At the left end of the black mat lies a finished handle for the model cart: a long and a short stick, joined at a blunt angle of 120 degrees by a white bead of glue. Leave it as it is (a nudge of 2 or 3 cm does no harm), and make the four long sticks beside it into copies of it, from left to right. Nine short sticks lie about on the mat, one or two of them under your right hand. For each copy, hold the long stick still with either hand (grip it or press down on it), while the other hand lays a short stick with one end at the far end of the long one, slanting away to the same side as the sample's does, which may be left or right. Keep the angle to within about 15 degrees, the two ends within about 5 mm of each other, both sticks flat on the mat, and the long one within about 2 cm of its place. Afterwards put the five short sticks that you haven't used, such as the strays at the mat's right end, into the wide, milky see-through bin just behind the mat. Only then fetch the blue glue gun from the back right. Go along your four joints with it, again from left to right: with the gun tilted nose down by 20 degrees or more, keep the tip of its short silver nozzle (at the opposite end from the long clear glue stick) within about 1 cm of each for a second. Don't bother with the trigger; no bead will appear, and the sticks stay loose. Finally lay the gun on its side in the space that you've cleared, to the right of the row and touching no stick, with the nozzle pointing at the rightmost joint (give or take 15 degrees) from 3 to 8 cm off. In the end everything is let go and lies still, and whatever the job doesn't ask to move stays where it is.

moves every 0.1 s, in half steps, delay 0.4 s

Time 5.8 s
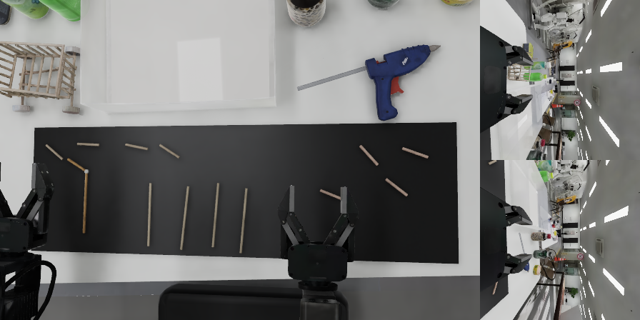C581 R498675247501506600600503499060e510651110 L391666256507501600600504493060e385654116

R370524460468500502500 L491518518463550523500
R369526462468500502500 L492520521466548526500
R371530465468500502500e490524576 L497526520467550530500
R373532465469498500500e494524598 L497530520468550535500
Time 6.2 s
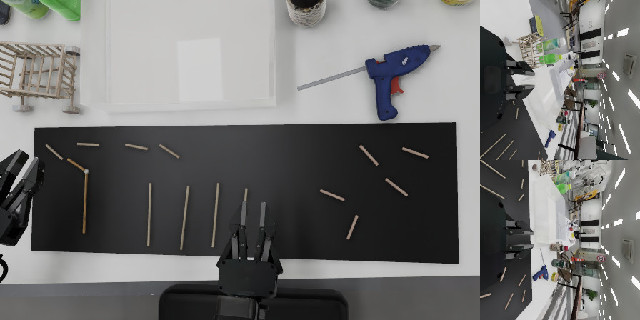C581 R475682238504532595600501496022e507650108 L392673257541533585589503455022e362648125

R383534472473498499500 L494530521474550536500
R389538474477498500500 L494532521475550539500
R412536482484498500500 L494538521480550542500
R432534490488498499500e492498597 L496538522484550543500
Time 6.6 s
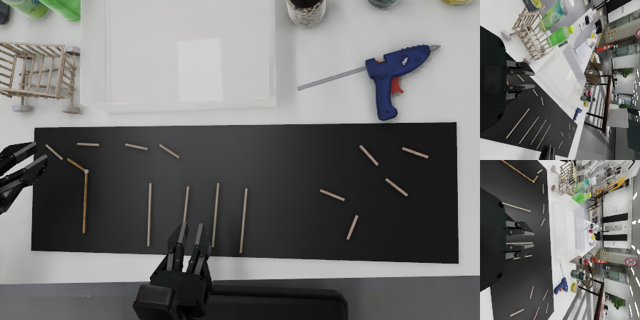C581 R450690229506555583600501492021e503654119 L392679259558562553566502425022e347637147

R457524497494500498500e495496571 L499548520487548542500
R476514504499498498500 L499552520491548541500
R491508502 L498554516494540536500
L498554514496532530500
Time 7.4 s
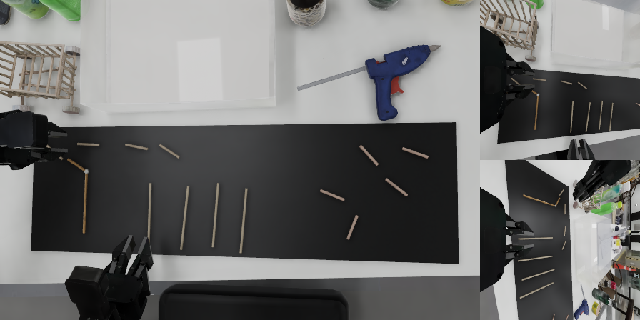C581 R425702222505571570600500492021e500655145 L390697265530595502505501400022e355624182

R501500502
hold
hold
hold
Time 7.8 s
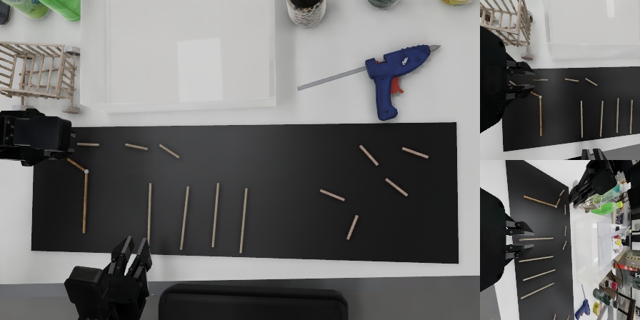C581 R425702221505571570600500492021e501655146 L389704265521598499495500400022e361624186

hold
hold
hold
hold
R501506504 L504504501
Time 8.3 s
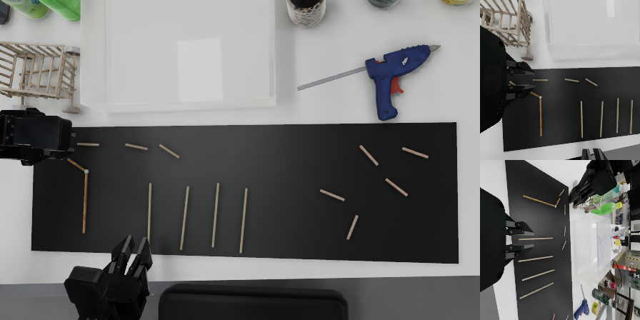C581 R425702222505571570600500492021e501655147 L389704266521598499495500400022e361624186

R500510506500498500500 L506510500
R499520512500494500500 L515520500
R497530518502490501500 L519528499
R500530516500492500500 L518528496
R503524513501494498500e509496527 L512526495
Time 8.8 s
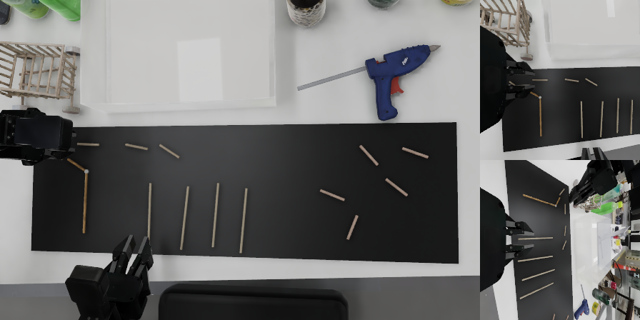C581 R425703222505571570600500493021e501655148 L390704266521598499494500400022e361624186

R500520508e506496524 L505526495
R500520506 L503526497
R498516499 L499522496
R496510499 L499516498
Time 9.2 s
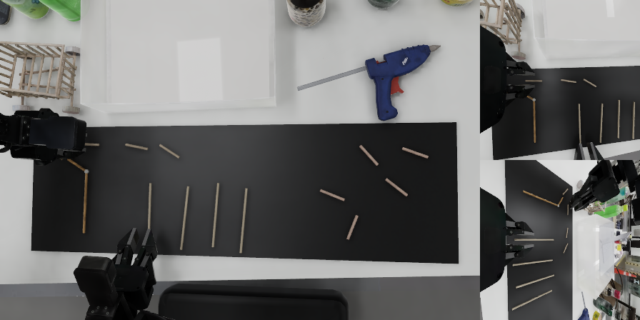C581 R425708224501571570600500498021e502655150 L393709266521598499494500400022e365625187

R496504501 L499510498
R496500499e501498511 L501504498
R496498499e501498511
hold
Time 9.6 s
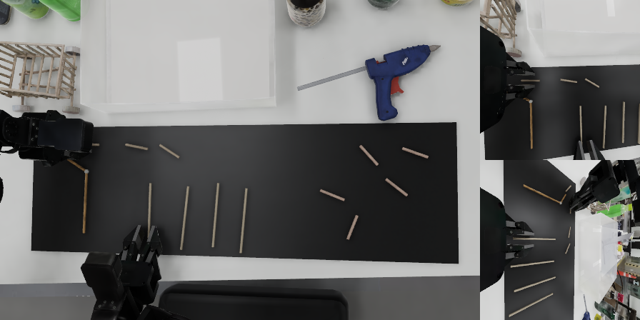C581 R425712225501571571600499499021e502654152 L394713266521598499494500400022e367626188

hold
hold
hold
R500500500500500500495 L499504498500498500495
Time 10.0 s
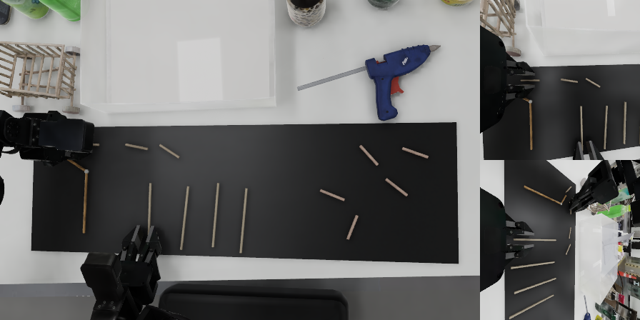C581 R425713225501571571600500499021e503654153 L394713266521598499494500400022e368626188

R500500500500500500495 L498506499500498500495
R500500500500500500490 L500504500500498500490
R500502500500500500492 L500500500500500500492
R500502500500500500493 L500500500500500500493
R498500499500500500495e505496518 L500500500500500500495
R498498499500500500495e505496520 L500500500500500500495
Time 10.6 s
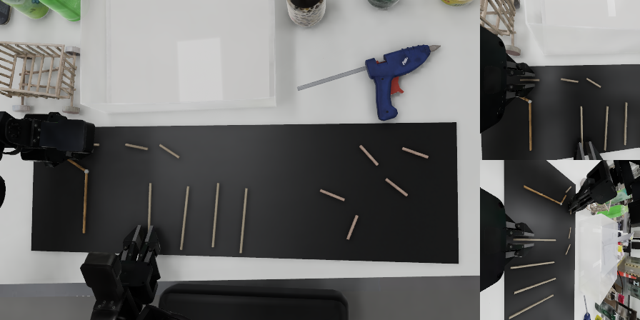C581 R425713225501571571600500499016e503654154 L394714265520598499495500400017e368626188

R501498504502500499495 L500500500500500500495
L500490500
L500478500
L505472497501504498500
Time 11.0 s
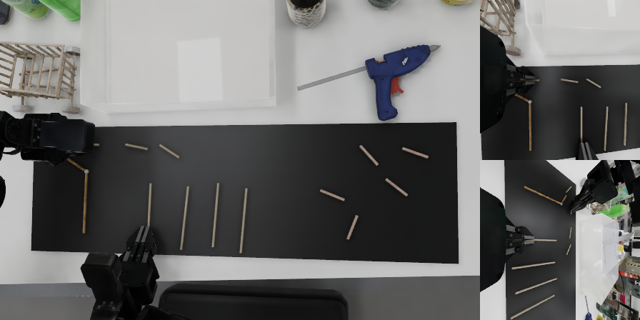C581 R425713225501571571600500499004e503654155 L394714266520598499495500400005e368626188

R498500499499500502505 L512470493501508498505
Re506496516 L541478478500524500500
Re505496518 L565488466500538500500
R503498503 L582500456501546498500
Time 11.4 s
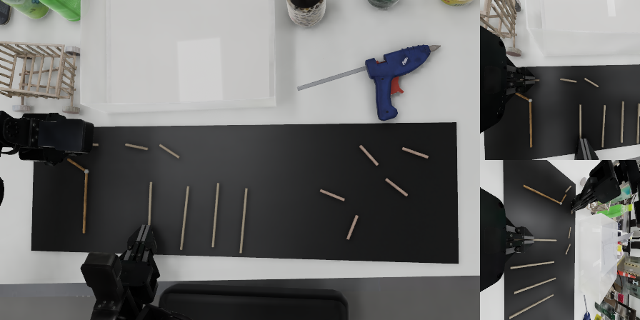C581 R425713225501570571600500499003e503653156 L394711265521598499494500400003e366626187

L585504453501548498500
L574510458498538499500
L558512468498528499500
L536510481500518500500
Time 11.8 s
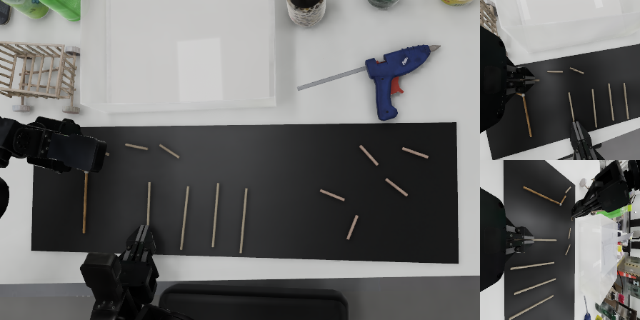C581 R424712225501570571600500499003e504653157 L404708261521598495475501403003e365626186

L520508489500510500500
L509502496
L504500501
hold
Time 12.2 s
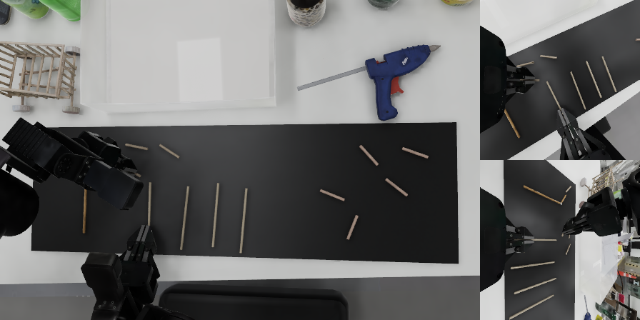C581 R425713225501571571600500499003e504653157 L417709253520598490453500412003e368628187

hold
hold
hold
L500506500
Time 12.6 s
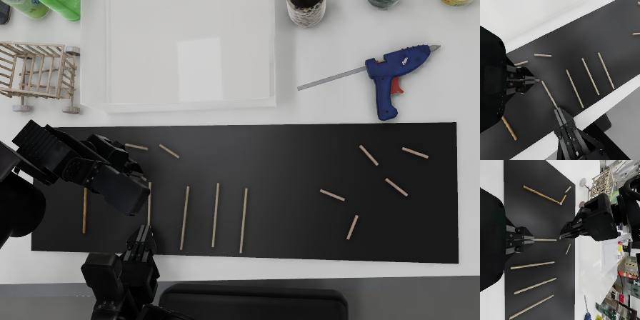C581 R425713225501571571600500499003e504653158 L419710252519598489449500414003e369628187

L500516500
L501518496
L502514494
L502510492
L502506492
L502504494
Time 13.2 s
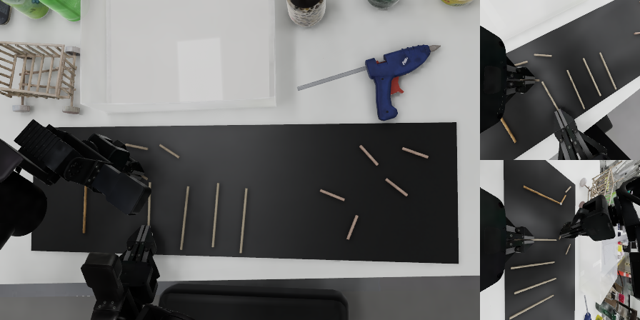C581 R425713225501571571600500499003e504653158 L419712252519598489449501414003e370628187

L499502498
L499502498
L499502498
L499502498
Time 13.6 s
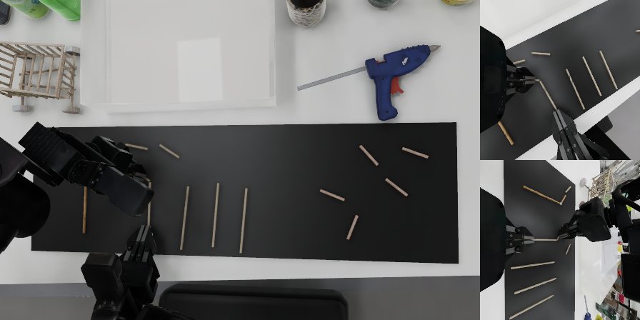C581 R425713225501571571600500499003e504653158 L420713251519598489449501414003e370629187

L497502497
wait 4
L500500500499500502518
L500500500499500502518
L502500501500500500513
hold
hold
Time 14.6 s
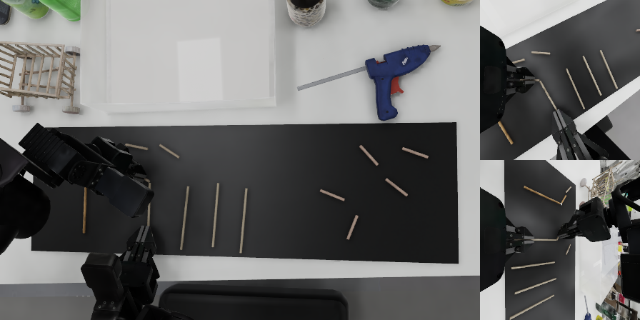C581 R425713225500571571600500499003e504653158 L419713251519598489449500414005e370629187

hold
hold
hold
hold
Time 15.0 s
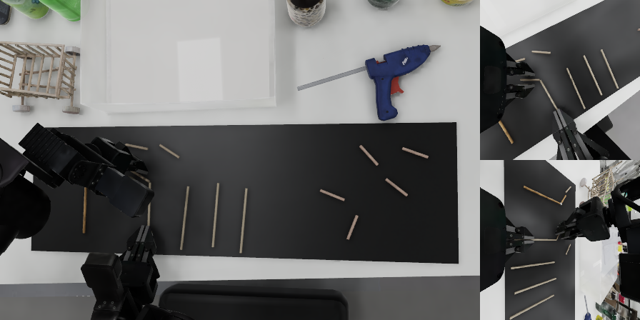C581 R425713225501571571600500499003e504653158 L419714251519598489449500414020e370629187

R500500500500500500518 L502488501
R500500500500500500518 L502476501
R500490500500500500512 L504468507502500501500
R500478500 L510464515503500503500
R506470500 L532478534508502510500
R513468499500502500500 L555494550510504515500
R540482498500506500500 L560508545509504513500
R562496494498508499500 L547514542507500512500
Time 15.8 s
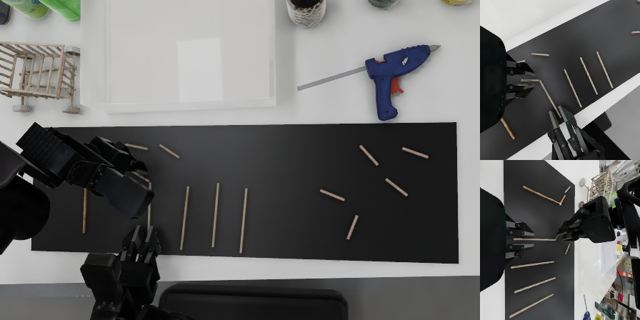C581 R425711225501570571600500498019e505653158 L421710251518598489449500414020e370628187

R569512492498510499500 L528514528504500509500
R558518493498508499500 L518508517
R538518492 L501504511
R522514496500502500500 L499500504
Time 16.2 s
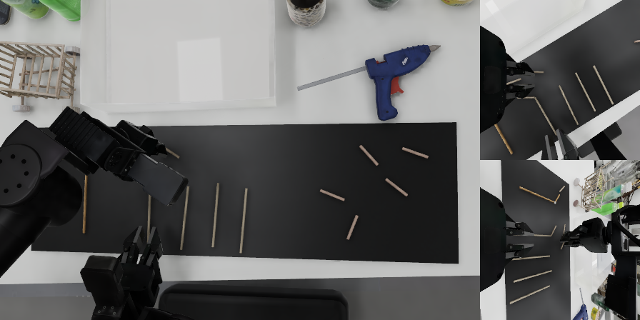C581 R430706225503570571600500496019e509653158 L430710259509599495447500415020e382627193

R505508495
R501506496
R499504498
hold
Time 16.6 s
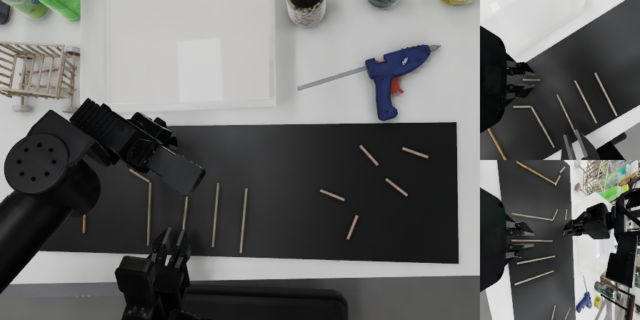C581 R441709225507571571600500491019e516653155 L433711262506600496447500415020e390625195

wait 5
R499512498500500500495 L500510500502500501495
R499522498500500500495 L500522500502500501495
R499520498498500499494 L501522496500500500494
R499510498498500499494 L502514494498500499494
R500502500500500500495 L501506496498500499494
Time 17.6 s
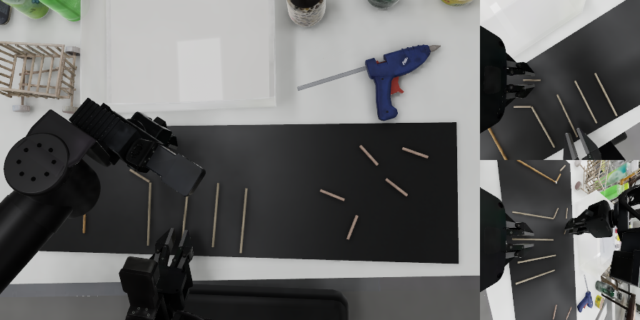C581 R441710224507570571600500490019e517653155 L433711263506600496447500415020e390625195

R500502500500500500495 L503504497500500500495
R500500500500500500495 L505502497500500500495
R500500500500500500495 L503502497498500499495
R500500500500500500495 L501504496
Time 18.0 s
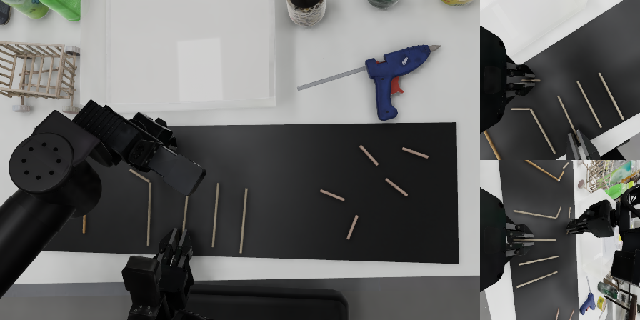C581 R441713224507571570600500491011e516653154 L433714263506600497447500415012e392625195

L501502496
L501490496
L501476496
R500500500500500500507 L506468487500502500507e461494500
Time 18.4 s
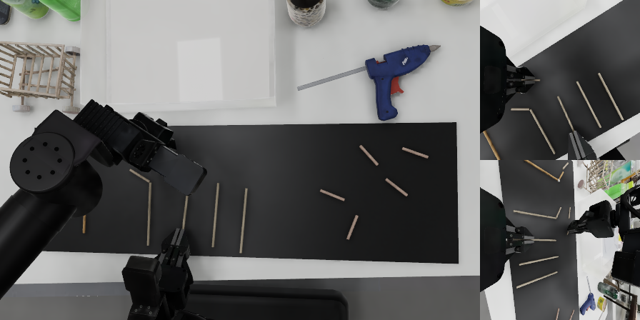C581 R441713224507571570600500491003e516653154 L433714263506600497447500415004e392625195

L511470476502504499500e454496496
L515486459502510501500
L519502445500510500500
L515516452500508500500
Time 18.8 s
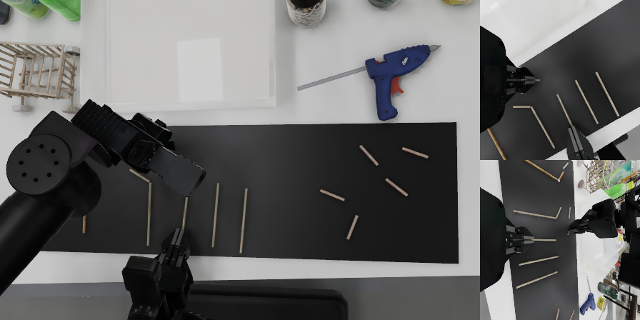C581 R441713224507571570600500491003e516653154 L434711262506600496447500415003e389625195

L508518471
L503510490
L501504498
hold
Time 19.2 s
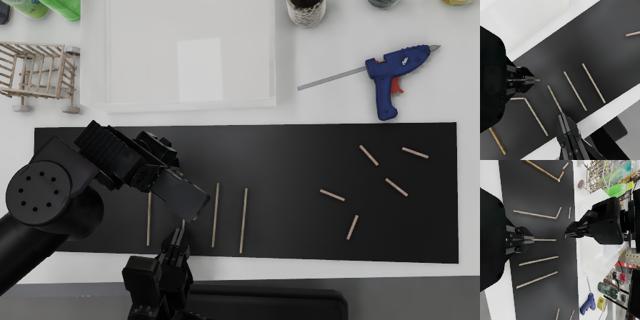C581 R441713224507571570600500491003e516653154 L436709255506600497443501418004e382626193

hold
hold
hold
L498508501
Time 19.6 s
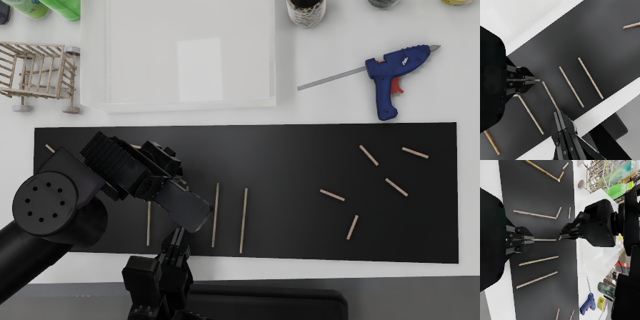C581 R441713224507571570600500491003e516653154 L437711251506600497442501418004e381628191

L496516501
L499516498
L502514494
L504508493
L502504492
L503500497
hold
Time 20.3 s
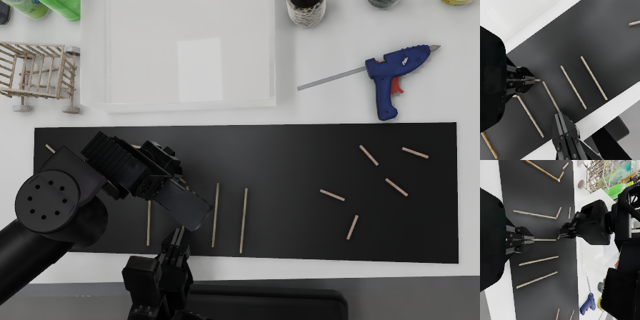C581 R441713224507571570600500491003e516653154 L437713252506600497442501418004e381628191

hold
hold
L498500499498500501518
L498500499498500501518
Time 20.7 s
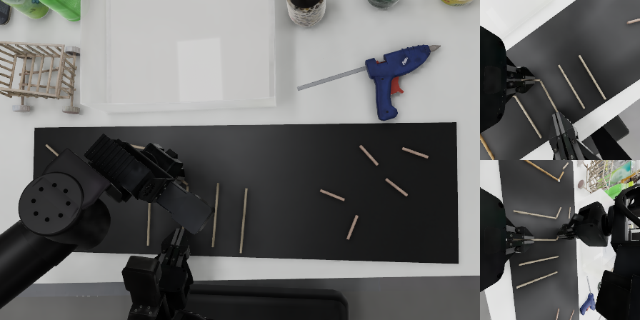C581 R441713224507571570600500491003e516653154 L437714251506600497442501419004e382629191

L502498501500500500513
hold
hold
hold
hold
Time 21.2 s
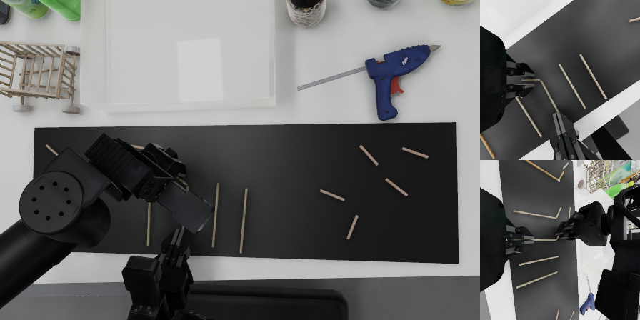C581 R441713224507571570600500491003e516653154 L437714250505600496442500418019e382629191

R500500500500500500517 L498486501
R500500500500500500517 L498472501
R500486500500500500512 L504468499499494496500
R500472500 L509472496498486493500
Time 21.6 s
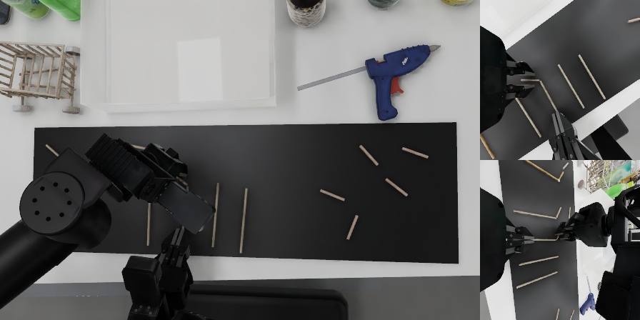C581 R441713224507571570600500491003e516653154 L437714250506600496442500419021e382629191

R510466503498502501500 L512482487494466490500
R519468505 L519490476492452485500
R556476509489506501500 L523494469493444479500
R587486507481510501500 L525496469494438478500
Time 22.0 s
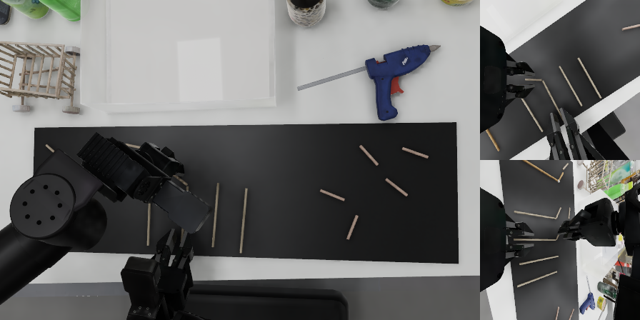C581 R441711224507571570600500491019e517653154 L437709250507600496445500417021e379629191

R622490517477514502500e576486479 L523500467496436476500
R633498513474514505500e580482474 L525500468499436475500
R643502514474518505500 L528500464501436475500
R641504514474516503500 L528500466502436476500
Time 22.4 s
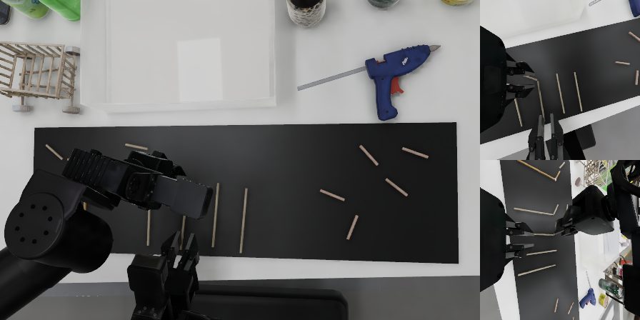C581 R447706224508576565599500488019e523652155 L440707247519598497479501402021e378634185

R641504515474516505500 L528502466505436474500
R641506515474516505500 L526504466507436475500
R636508516478514504500 L525506463508436477500
R633512515480512505500 L523506463510434480500
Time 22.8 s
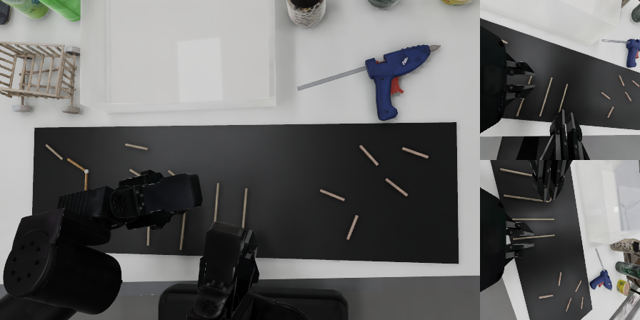C581 R473707225510588547598501478019e539647152 L444706242533594511526502404021e380644172

R613512512482510504500 L521508460512434480500
R594510513487508501500 L522512456513434481500e530508398
R558506509494506500500 L514508464518434488500
R539504509496504499500 L514508462520428489500e498498417
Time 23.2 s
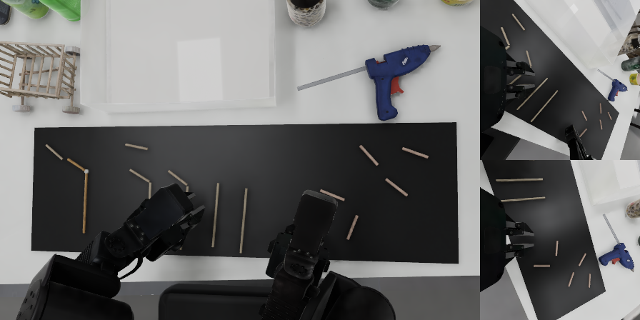C581 R496708227509595530595501469019e552640152 L448706238537587533563503422021e390654154

R515502504 L515510461517434490500e499496429
R507498504 L512518458512442493500e501496444
L510520461505464495500
L511514476502484499500
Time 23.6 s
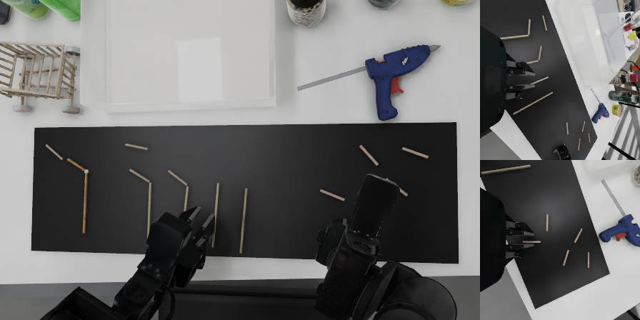C581 R514711229508598520593500464019e559633153 L452707234527579555589502454021e400657135

L506504491500494500500e496500501
L505502495e492502506
L497498503
hold
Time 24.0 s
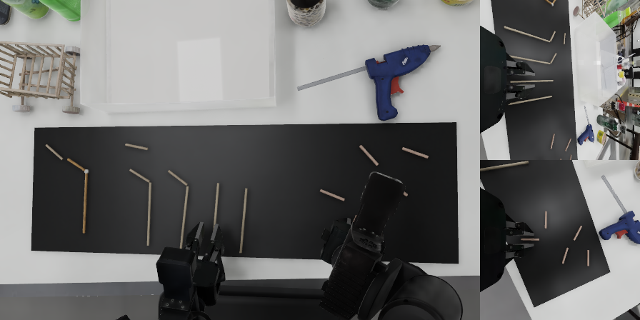C581 R516711229508598519593499463019e560633153 L455709228507571570599500490021e400656124

hold
hold
hold
R499512502502500501495 L500510500502498499495
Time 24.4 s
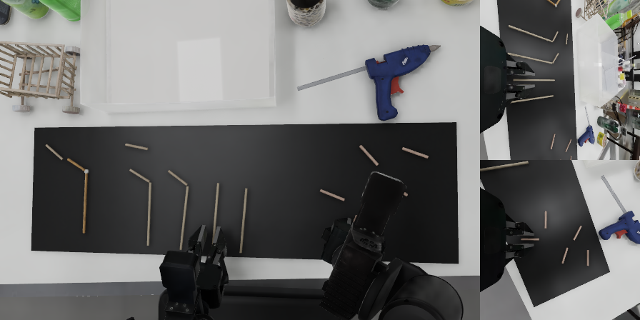C581 R516711229508598519593499463019e560633153 L455709227505571570600500492021e400656124

R498522501502498501495 L501522498501498498495
R499520498498498499494 L500524494498500501494e477502517
R497512497498500501494 L499514496499500502494e468504525
R498506499500500500495 L499504504502502501494
R499504498500500500495 L502502501500502500495
R498504499500500500495 L500502500500500500495
R498502499500500500495 L500502500500500500495e472502526
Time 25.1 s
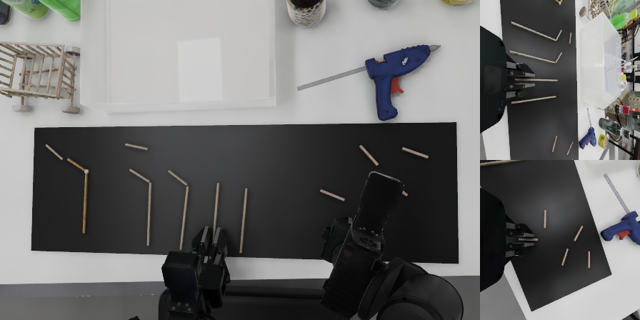C581 R516714229508598519593500464013e559633153 L455712226505571570600500494015e398656125

R499502498500500500495 L500500500500500500495e464500532
hold
R499488498
R498476499 L499502496
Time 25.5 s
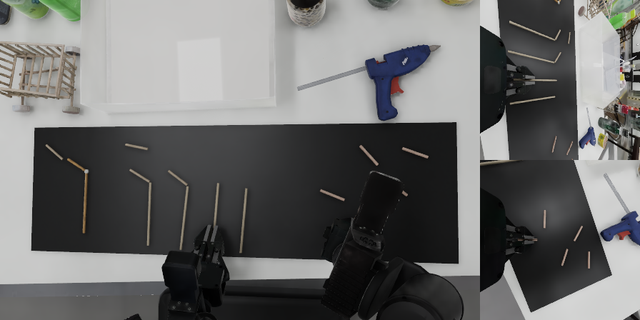C581 R516714229508598520593500464004e559633154 L456712227505571571600499494005e395657128

R492470506500496500507 L497502497498500499507e469498529
R487470509500490500500 Le466498534
R455476521502470501500 L497500503
R430482531502454501500
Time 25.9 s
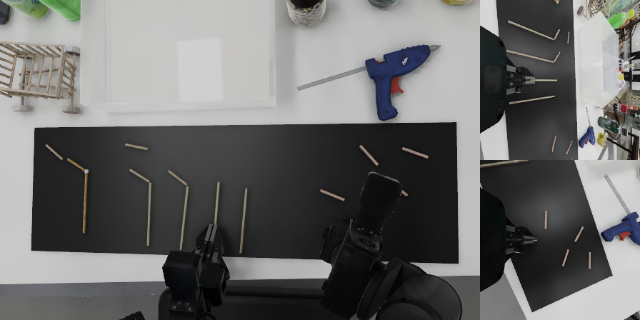C581 R515713229507598519593500464004e559633154 L456712227505570571600500493003e392657131

R406488541502444501500
R398490549502438501500 Le478498527
R389492549502434501500 Le475496531
R391492551502434499500 L497500503
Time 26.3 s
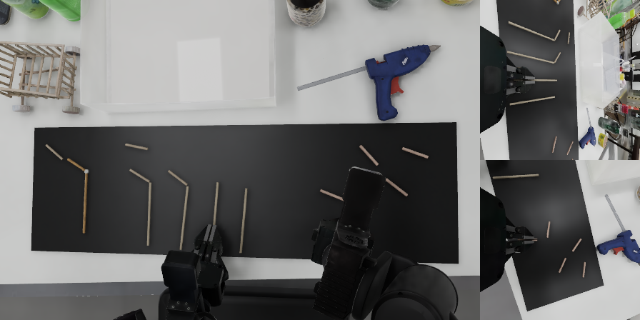C581 R511709230505598519597500474004e559632156 L455712227505570571600500493003e388657134

R389492551502434501500
R386492552502434501500
R389494551502438499500
R389496549504440499500 Le483496524
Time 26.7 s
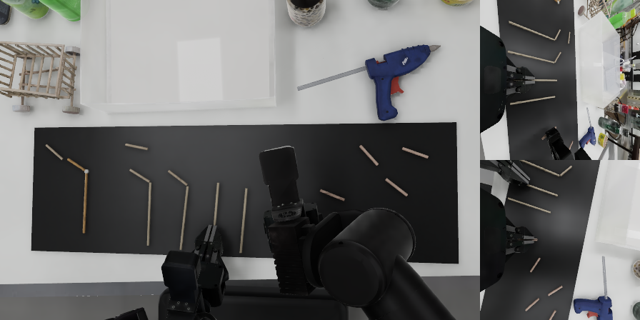C581 R488709237495598519597500525004e546632175 L455712227505571571600500493003e386656137

R408498541504452499500 Le482496526
R427500534503462497500
R454502525503476497500
R471500517502486499500
